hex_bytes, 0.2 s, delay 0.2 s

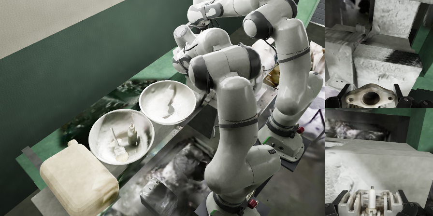R 253 911 1261, 15 98 -11, 59 0 81, 75. L 204 900 1105, 34 87 36, -83 10 54, 66. Camera 1070, 0 76 65, 100 0 0

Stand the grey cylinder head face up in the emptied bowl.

8495567CF7E67F27C39A4A4C8406C47E387C7C5B43
